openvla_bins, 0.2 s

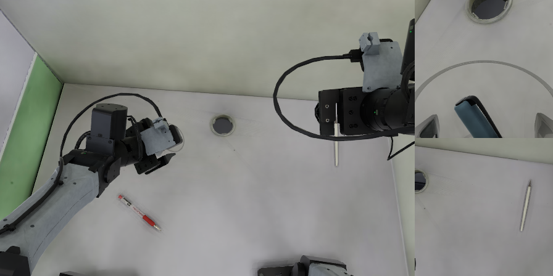R 236 -48 507, -3 -11 99, 100 -8 2, 98. L -103 11 731, 53 -14 84, 42 90 -11, 66. Camera 765, 0 -37 -93

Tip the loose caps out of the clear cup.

128 128 128 128 128 128 255 126 134 128 123 103 141 142
